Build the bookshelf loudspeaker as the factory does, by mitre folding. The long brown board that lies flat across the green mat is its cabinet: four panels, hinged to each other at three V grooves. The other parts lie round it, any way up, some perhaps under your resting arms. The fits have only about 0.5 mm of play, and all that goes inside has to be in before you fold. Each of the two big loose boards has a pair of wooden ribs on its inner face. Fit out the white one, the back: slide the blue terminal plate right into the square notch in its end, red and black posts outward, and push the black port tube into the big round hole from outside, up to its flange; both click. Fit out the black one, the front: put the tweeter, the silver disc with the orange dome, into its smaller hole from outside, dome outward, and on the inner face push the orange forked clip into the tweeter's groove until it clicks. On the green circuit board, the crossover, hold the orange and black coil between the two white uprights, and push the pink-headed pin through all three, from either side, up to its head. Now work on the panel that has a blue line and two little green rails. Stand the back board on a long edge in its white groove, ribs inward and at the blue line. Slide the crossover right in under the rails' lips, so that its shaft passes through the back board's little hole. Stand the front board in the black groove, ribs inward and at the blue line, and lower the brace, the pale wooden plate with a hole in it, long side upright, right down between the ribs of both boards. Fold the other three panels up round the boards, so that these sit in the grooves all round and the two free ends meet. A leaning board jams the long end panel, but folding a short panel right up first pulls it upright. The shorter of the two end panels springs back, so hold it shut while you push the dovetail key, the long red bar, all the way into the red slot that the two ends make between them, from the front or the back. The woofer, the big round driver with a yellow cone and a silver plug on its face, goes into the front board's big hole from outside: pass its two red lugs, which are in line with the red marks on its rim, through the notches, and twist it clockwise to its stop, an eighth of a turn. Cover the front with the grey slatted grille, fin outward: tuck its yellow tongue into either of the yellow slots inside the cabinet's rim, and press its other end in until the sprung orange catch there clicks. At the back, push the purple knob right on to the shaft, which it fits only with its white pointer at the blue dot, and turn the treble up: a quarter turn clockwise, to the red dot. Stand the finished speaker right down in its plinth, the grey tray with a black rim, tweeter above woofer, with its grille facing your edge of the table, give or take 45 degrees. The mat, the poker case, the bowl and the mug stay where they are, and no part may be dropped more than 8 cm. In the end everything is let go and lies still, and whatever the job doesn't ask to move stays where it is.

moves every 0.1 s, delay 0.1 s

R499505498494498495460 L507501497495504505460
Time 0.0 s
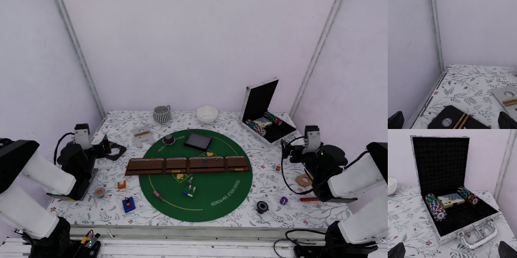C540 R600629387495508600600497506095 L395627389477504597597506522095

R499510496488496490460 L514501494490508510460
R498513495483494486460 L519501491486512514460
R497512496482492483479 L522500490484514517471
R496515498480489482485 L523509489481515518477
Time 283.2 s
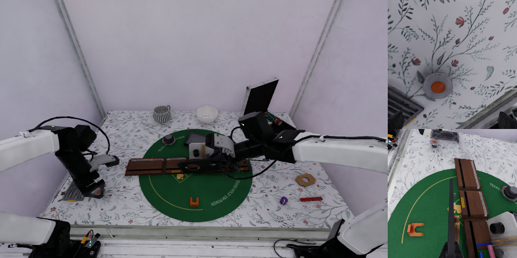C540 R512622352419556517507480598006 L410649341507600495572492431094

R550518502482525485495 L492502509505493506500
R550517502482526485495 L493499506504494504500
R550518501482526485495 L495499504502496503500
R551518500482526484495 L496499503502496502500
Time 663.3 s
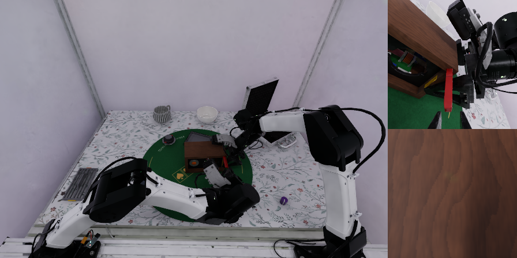C540 R529656383439579498495499600086 L530641357516520597570429503019

R504502500501501496490 L492493491
R504502500501501496490 L493492492
R504502500501502496490 L494490494
R504502500501501496490 L494489497
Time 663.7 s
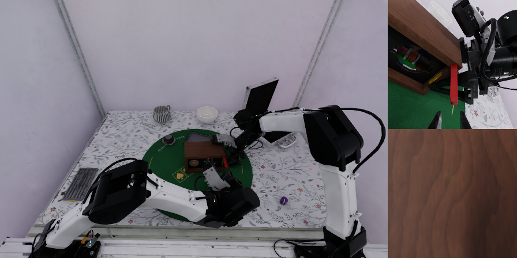C540 R529656383439579498495499600086 L530642355515520597571430503019

R504502500501501496490 L493488499
R504502500501501496490 L494488500
R504502500501501496490 L495488500
R504502500501502496490 L497487500
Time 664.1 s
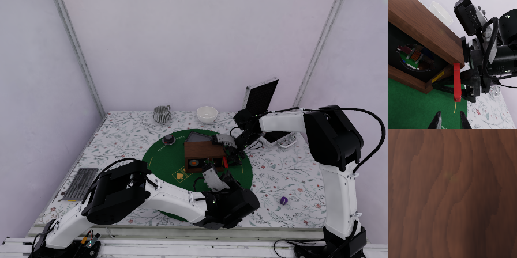C540 R529656383439579498495499600086 L529641355515520597572431503019

R504502500501501496490 L499490500
R504502500501501496490 L499497500
R504502500501502496490 L500503500
R504502500501501496490 L500505500
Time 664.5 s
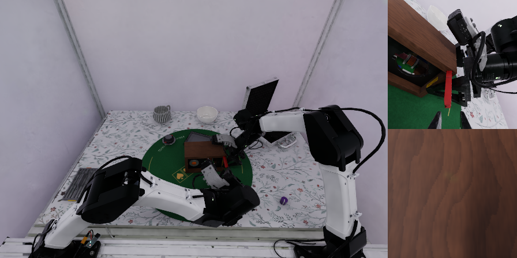C540 R529656383439579498495499600086 L528638355515519597570429503019

R504502500501501496490 L500504500
R504502500501502496490 L500504500
R504502500501502496490 L500504500
R504502500501501496490 L501504500
R504502500501501496490 L501503500
R504502500501502496490 L501503500
R504502500501501496490 L501503500
R504502500501501496490 L501503500
R504502500501501496490 L501503500
R504502500501502496490 L501503500
R504502500501501496490 L501503500
R504502500501501496490 L501503500
R504502500501501496490 L500503500
R504502500501501496490 L501503500
R504502500501502496490 L501503500
R504502500501501496490 L502500493498505506481
R504502500501502496490 L504498486497510512481
R504502500501501496490 L506497482495515517492
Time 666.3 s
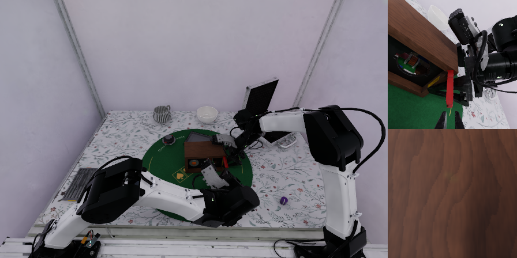C540 R529656383439579498495499600086 L528639354516520597572431503000

R504502500501501496490 L507495481495518521500
R504502500501501496490 L508487482495521520500
R504502500501502496490 L508480484496522519500
R504502500501502496490 L508479486497523518500
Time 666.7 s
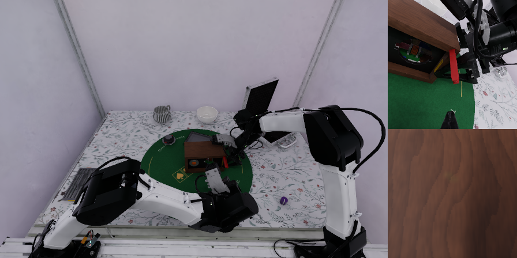C540 R529656383439579498495499600086 L529642349525530592585448493000

R504502500501501496490 L508482488497523518500
R504502500501501496490 L508485489498524517500
R504502500501501496490 L508486490499525517500
R504502500501501496490 L508486492500526516500
